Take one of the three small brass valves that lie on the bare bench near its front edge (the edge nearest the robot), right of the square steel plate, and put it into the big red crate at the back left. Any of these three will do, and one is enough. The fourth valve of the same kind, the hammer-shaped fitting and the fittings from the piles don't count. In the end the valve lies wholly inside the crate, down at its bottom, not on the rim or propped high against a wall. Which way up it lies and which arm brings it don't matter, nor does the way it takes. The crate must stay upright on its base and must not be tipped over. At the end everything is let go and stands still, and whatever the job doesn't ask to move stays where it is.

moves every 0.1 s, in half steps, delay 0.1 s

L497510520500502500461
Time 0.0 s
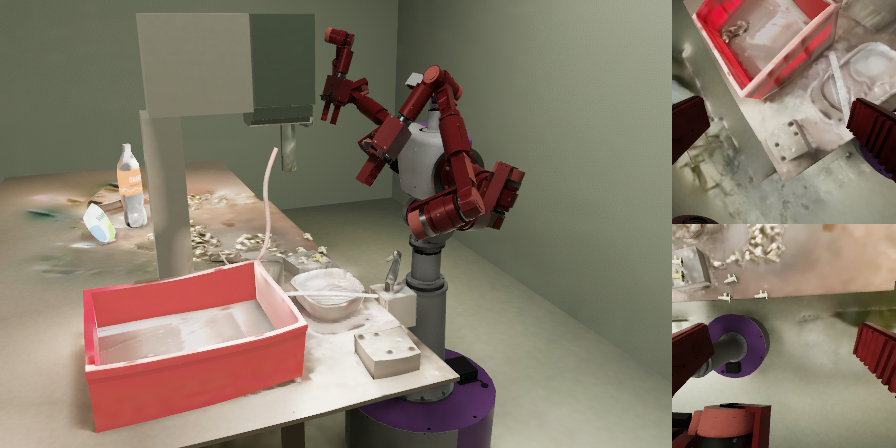C520 R494605816473595487465503594092e509592893 L516603606445582482524535591092e566603554

L494518536502500498461
L489532568502502498482e491470514
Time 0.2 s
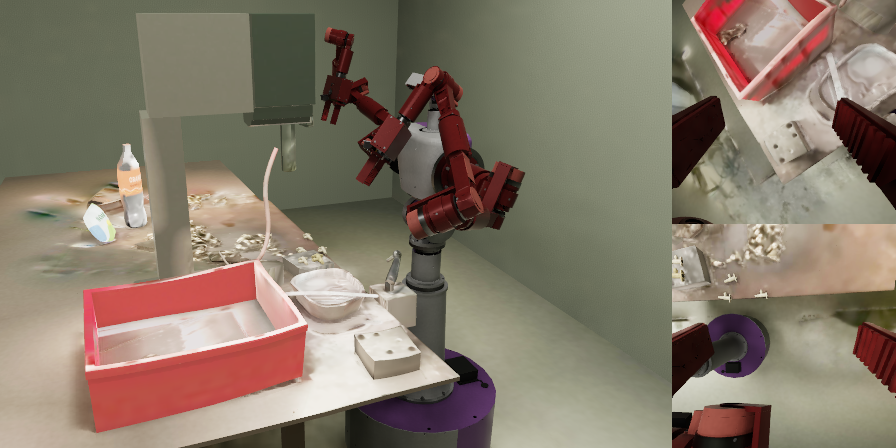C520 R494605816473595487465503594092e509592893 L516605610445582484524535591058e565602555

L484544589502504496500e483462521
L481548599502504496500
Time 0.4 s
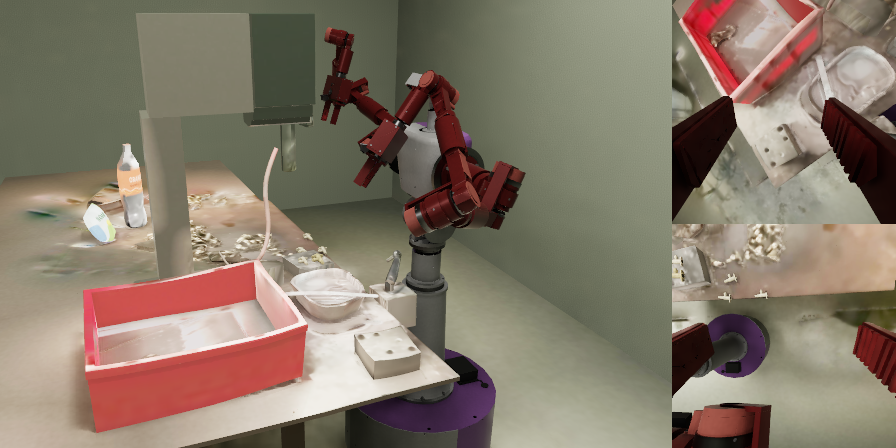C520 R494605816473595487465503594092e509592893 L514610620445583485527534590056e562599558

L479552607502506498500
L479554611502506496500
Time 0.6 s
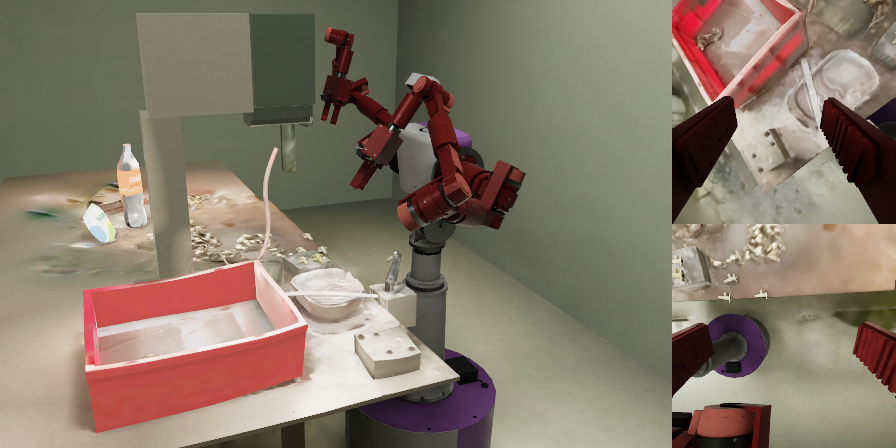C520 R494605816473595487465503594092e509592893 L512615632446583488529532590055e556596563

L479554611502506496500
L477554609502508496500
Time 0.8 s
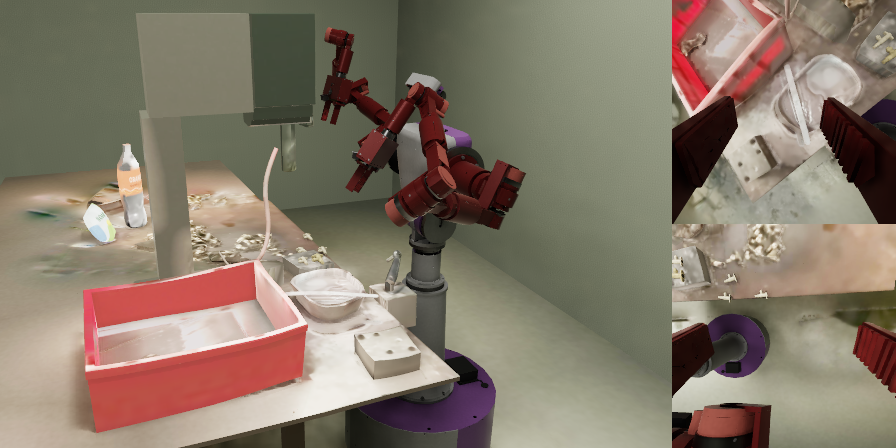C520 R494605816473595487466503594092e509592893 L510621644446584490532531590055e549595569

L477556609502508496500
L477558609502506496500
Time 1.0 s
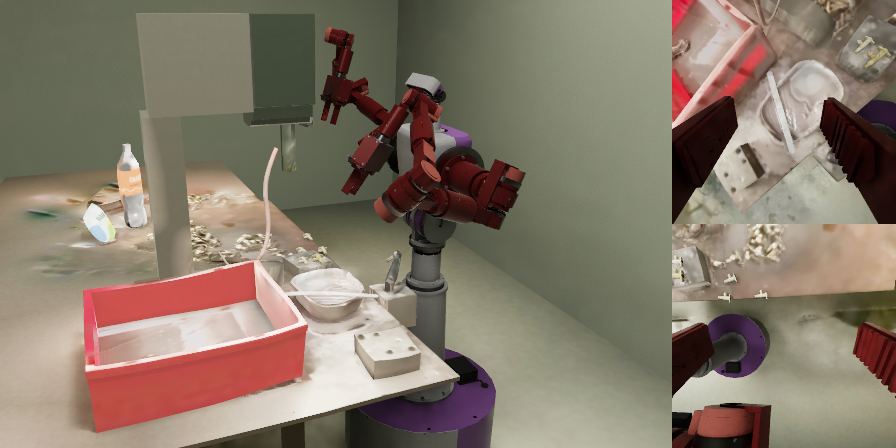C520 R494605816473595487466503594092e509592893 L507627656447585493535529589055e542594577

L475558609504506496500
L473560607504508496500e436530583
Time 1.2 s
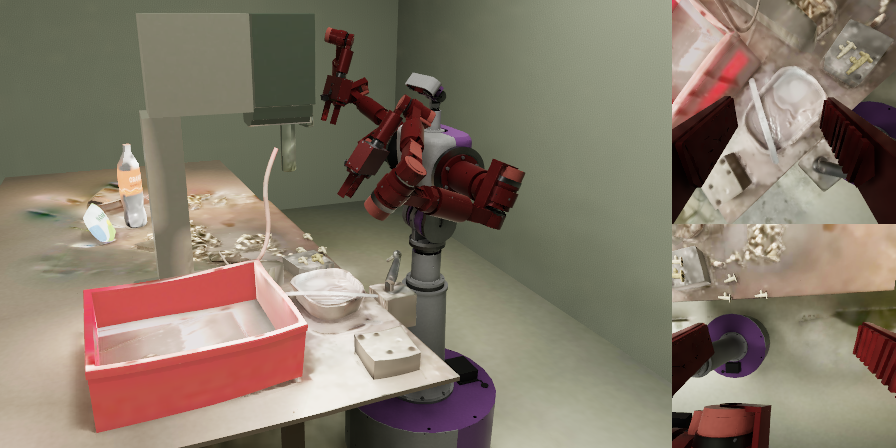C520 R494605816473595487466503594092e509592893 L505633668448585496538528588055e536595585

L473560607502508496500e440538585
L473564607504508494500
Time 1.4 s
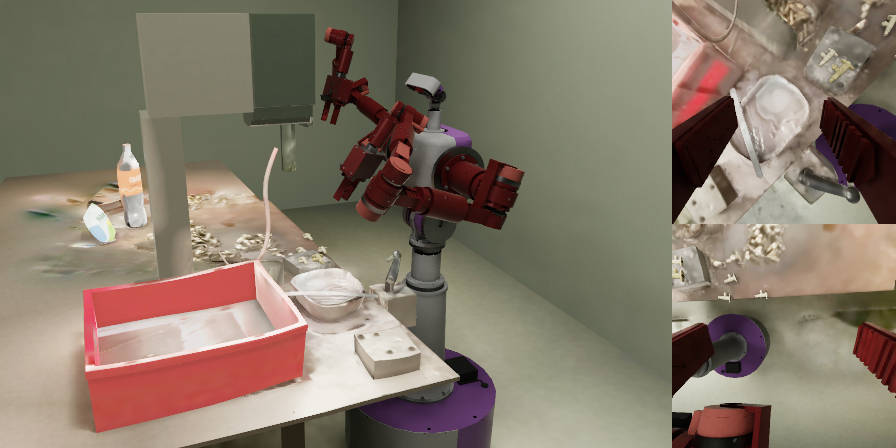C520 R494605816473595487466503594092e509592893 L502639679449586499541526587055e530598594

L471564605504508494500
L471564603504510494500
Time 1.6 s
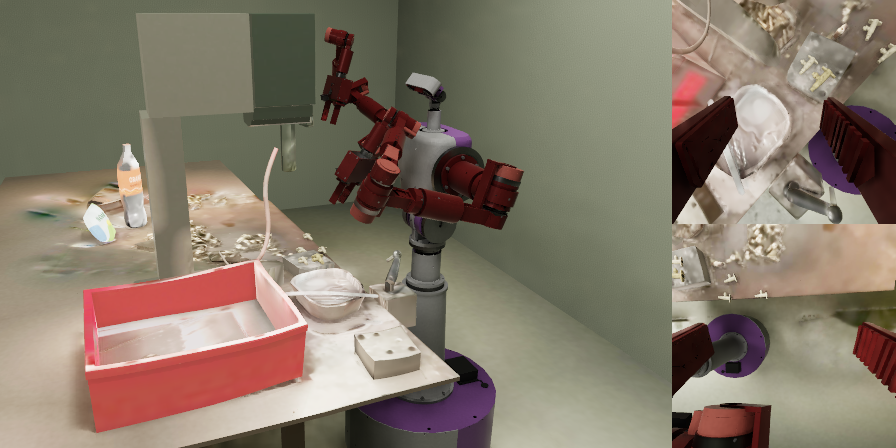C520 R494605816473595487466503594092e509592893 L499645691451587502545523586055e525601602

L469566603504510494500
L465568600504510494500
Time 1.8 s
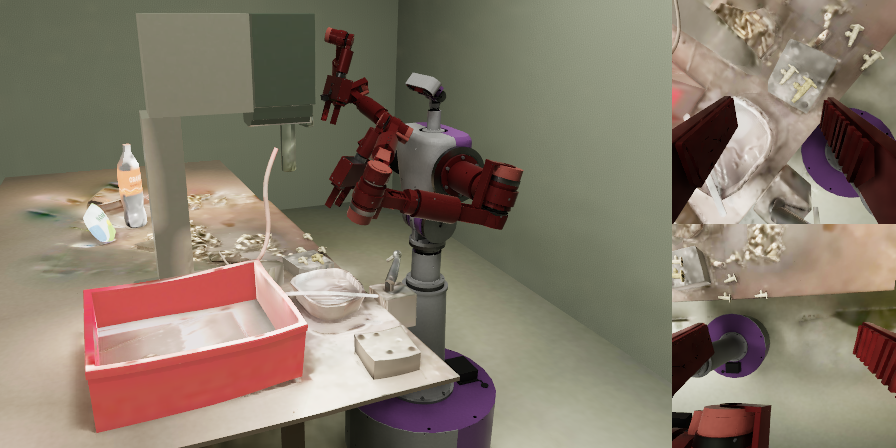C520 R494605816473595487466503594092e509592893 L496652702452588506549521584055e522604609

L465570598504510494500
L463572596504512492500
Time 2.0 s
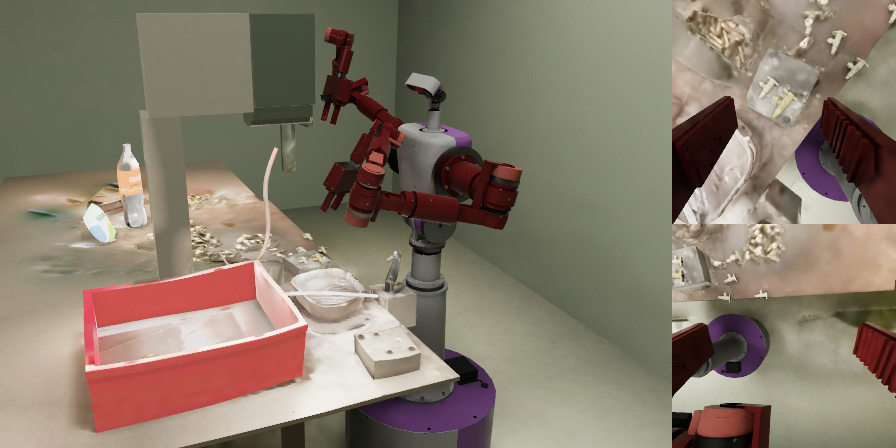C520 R494605816473595487466503594092e509592893 L492659713455589510554518582055e519608617

L461576594504514492500
L458580588506514492500
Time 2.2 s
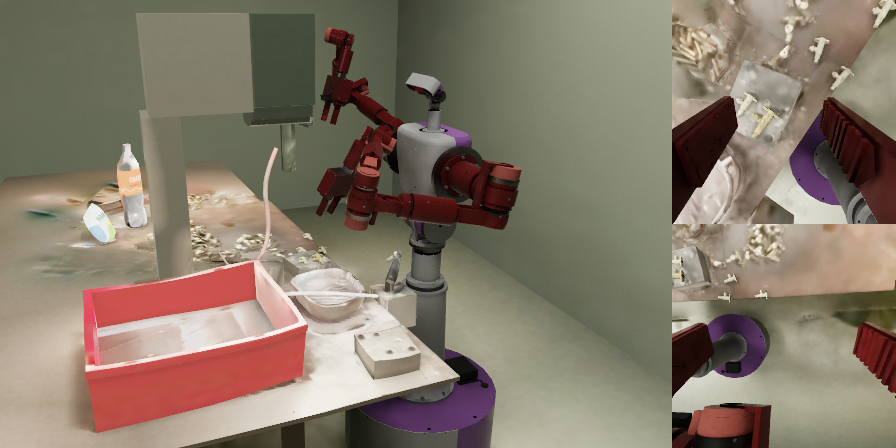C520 R494605816473595487466503594092e509592893 L489667724458589514559515579055e518613623

L454582584506514490500
L452584574507516488500
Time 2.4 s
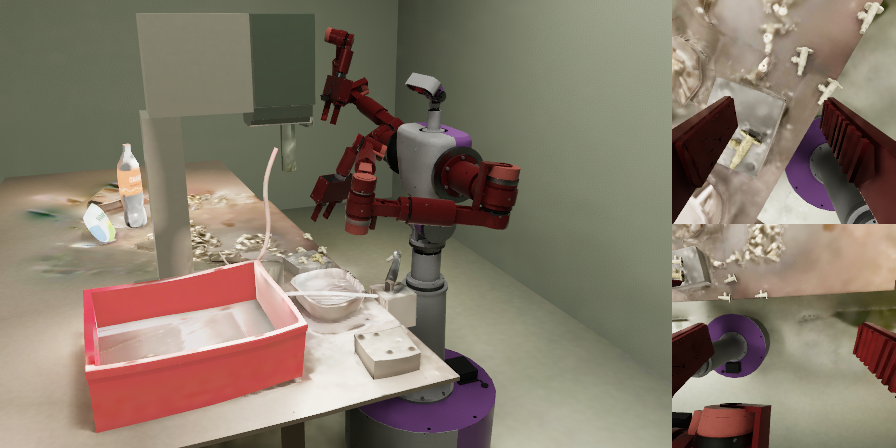C520 R494605816473595487466503594092e509592893 L484675733462590520565511575055e517618628

L451586566507518488500
L452578546507516488500e501536526
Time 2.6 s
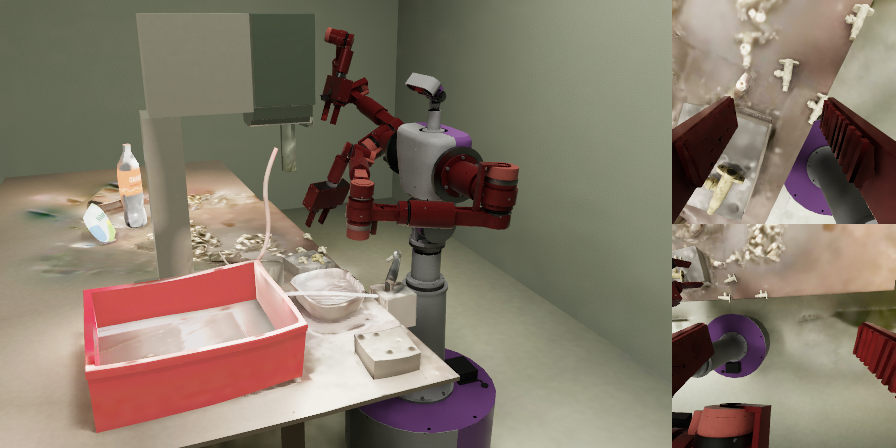C520 R494605816473595487466503594092e509592893 L479684741467591525571507570055e517623632

L459568530504514490500e501528520
L467550512502508492500
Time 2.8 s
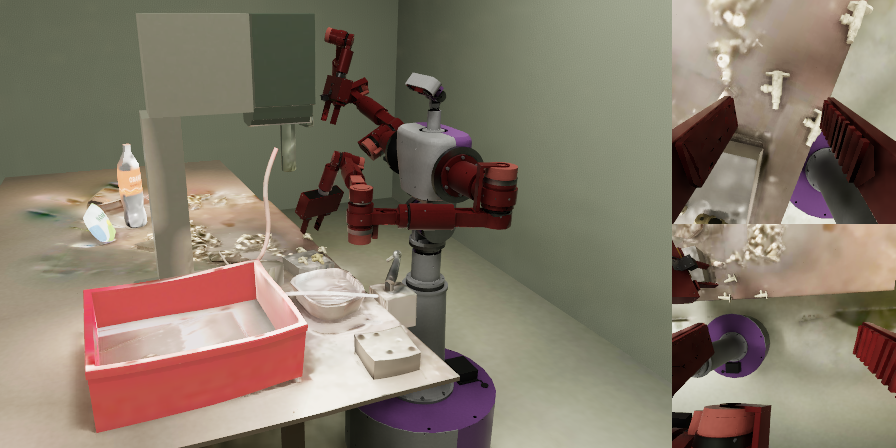C520 R494605816473595487466503594092e509592893 L474690745471591529575503566055e517627635

L476538505502506492500
L486520499
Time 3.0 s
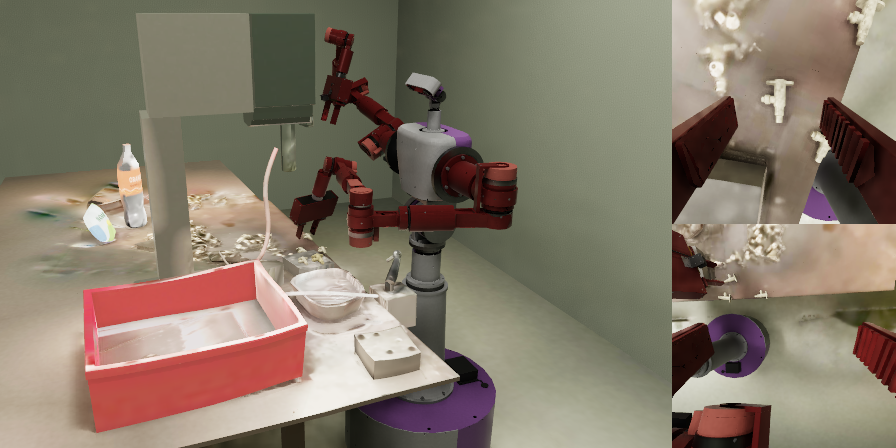C520 R494605816473595487466503594092e509592893 L472694746475592531578500563055e517629636

L494508494
L496502494
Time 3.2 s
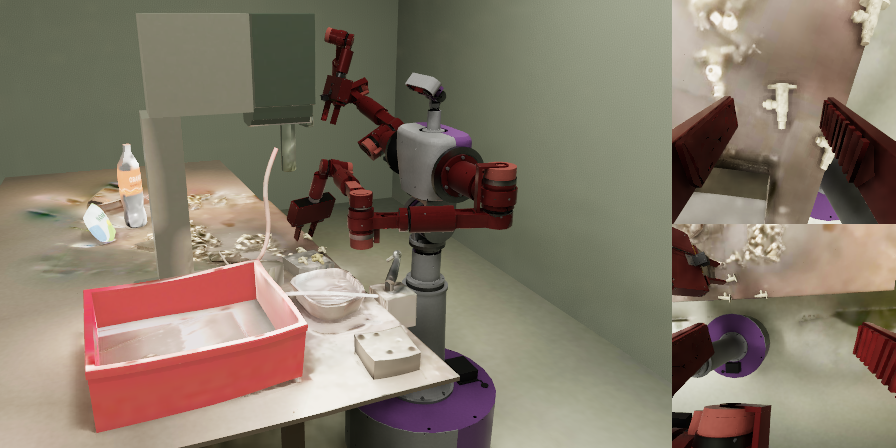C520 R494605816473595487466503594092e509592893 L472695746475592531578500563055e517630636

L496502494
L496502494
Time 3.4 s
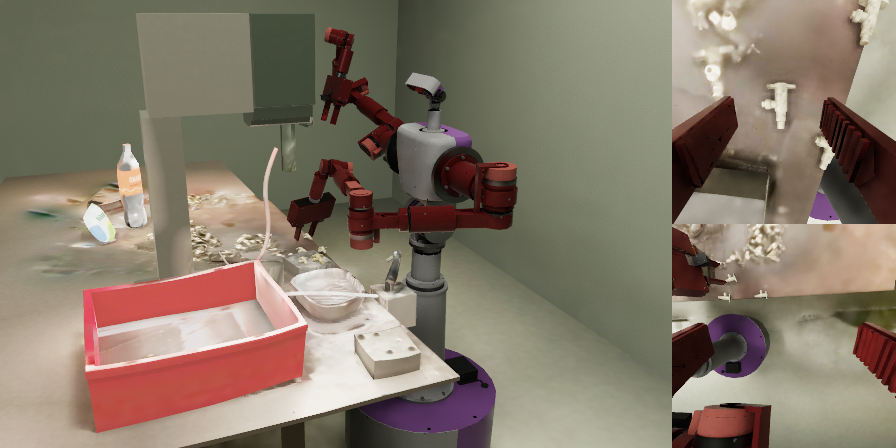C520 R494605816473595487466503594092e509592893 L472695746476592531578500563055e517630636

L496502494
L498502496
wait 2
L492518502
L486536503
L488544503
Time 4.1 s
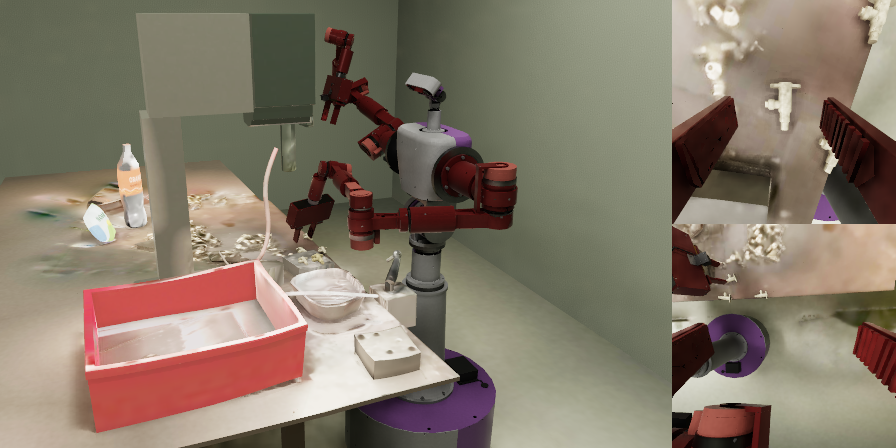C520 R494605816473595487466503594092e509592893 L470699746476592530577500564055e517632637

L494544504
L496540502
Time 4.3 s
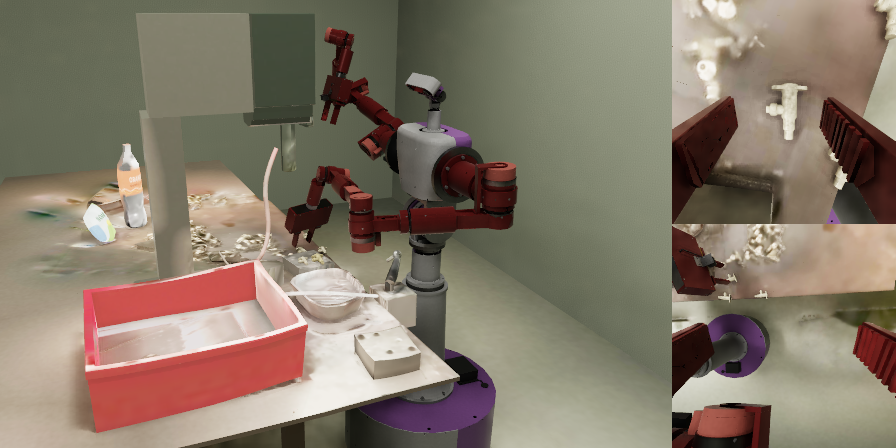C520 R494605816473595487466503594092e509592893 L469703746476592530577499564055e517634637

L498534502
L500526502
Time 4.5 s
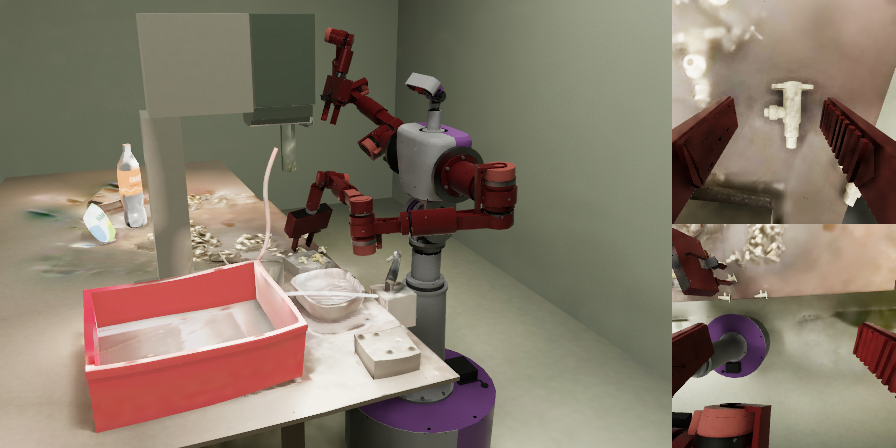C520 R494605816473595487466503594092e509592893 L469707747476592530577499564055e518636638

L500520500e500498500
L500510500500500500460e498494498
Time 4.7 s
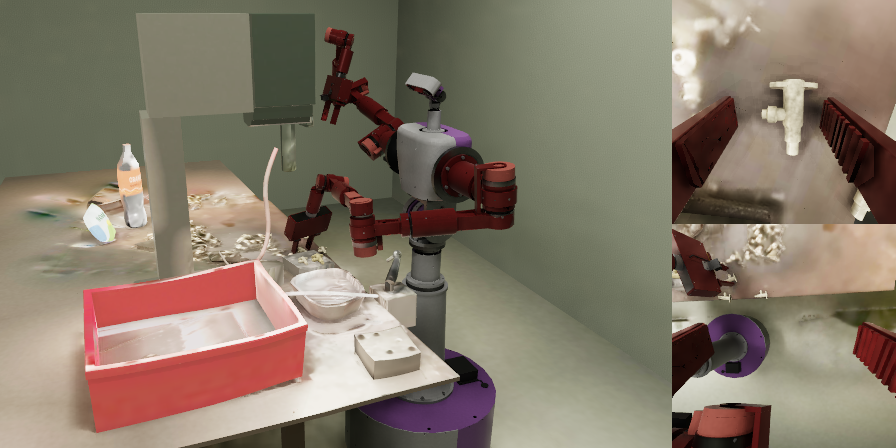C520 R494605816473595487466503594092e509592893 L469709747476592530577499563055e518636638

L500502500500500502460
L500500500500500500478
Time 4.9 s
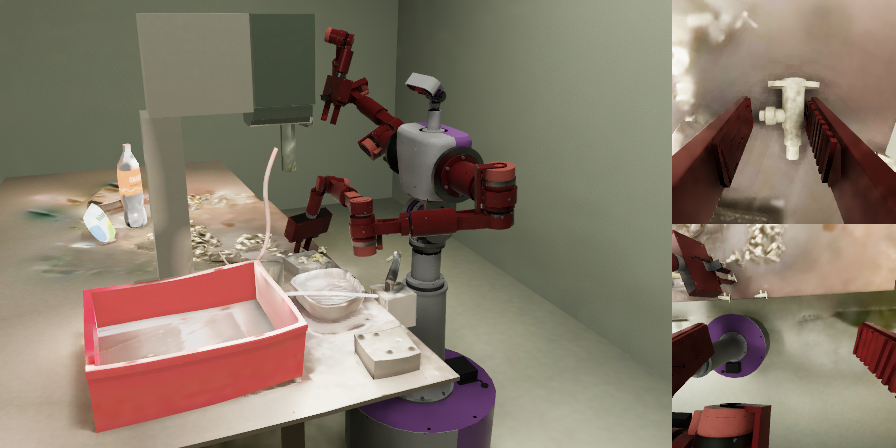C520 R494605816473595487466503594092e509592893 L469709747475592530577500563026e518636638

L500500500500500500487
L500500498500500500487
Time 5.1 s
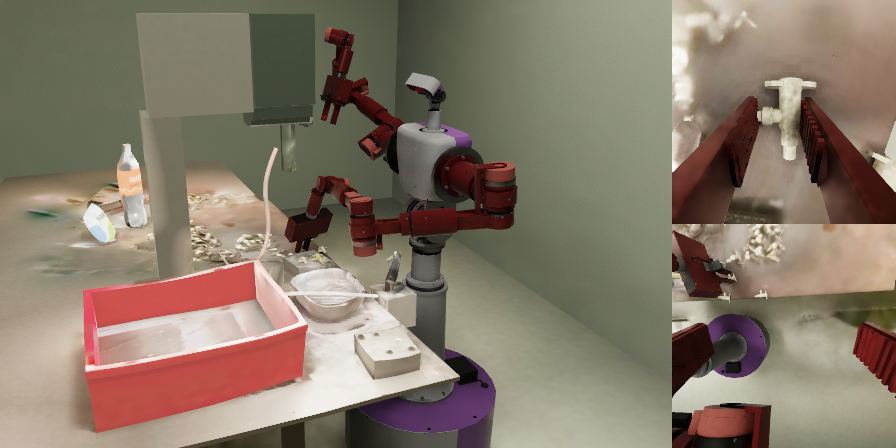C520 R494605816473595487466503594092e509592893 L469709747475592531577499564026e518636638

L500500500500500500487
L500480498
L502458496
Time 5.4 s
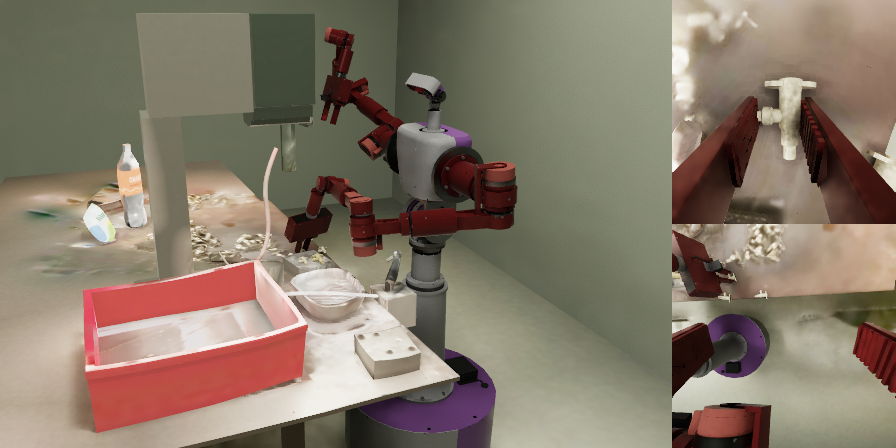C520 R494605816473595487466503594092e509592893 L469708746475592530577500564026e518635638

L502436490
L505424482
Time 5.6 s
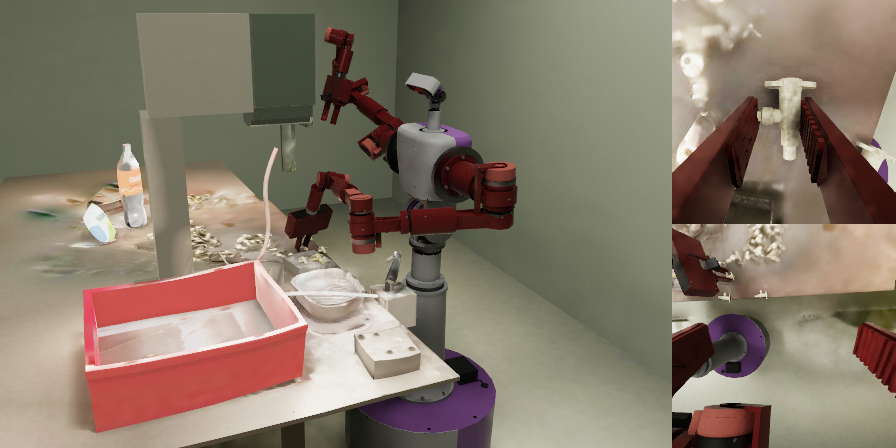C520 R494605816473595487466503594092e509592893 L469702746476592530577500563026e517632636

L505434478
L507452478
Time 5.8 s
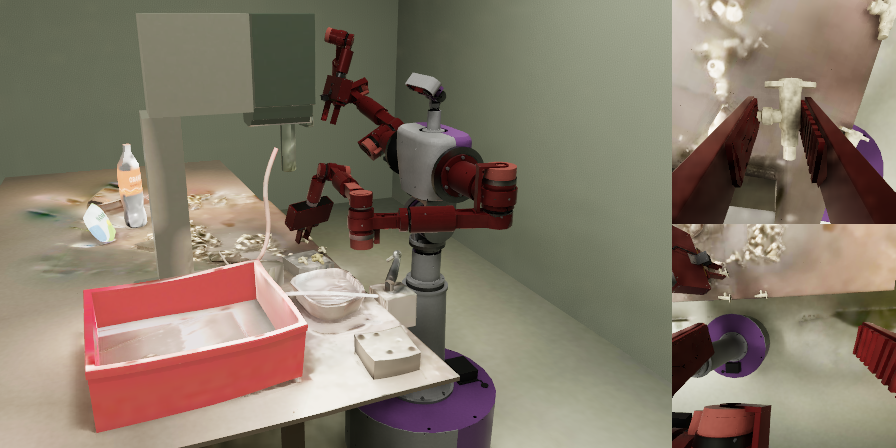C520 R494605816473595487466503594092e509592893 L470695744475592530577500563026e517629634

L503476488
L500494496e500486496
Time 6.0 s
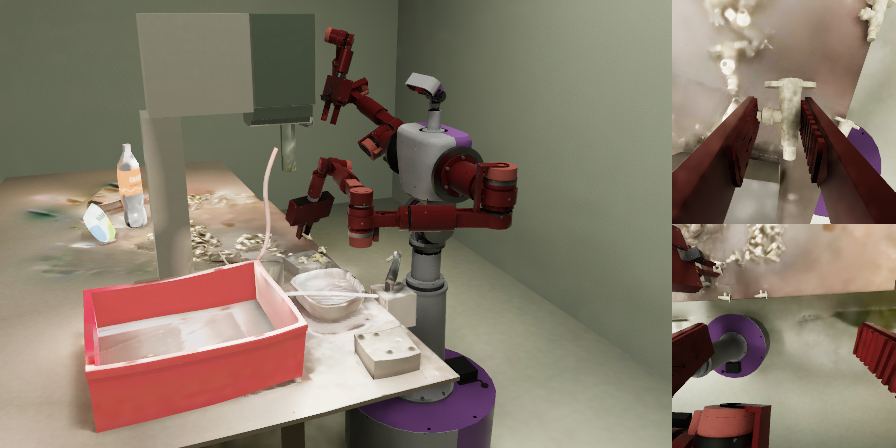C520 R494605816473595487466503594092e509592893 L470692742475592530577500563026e517627633

Le500490498
hold
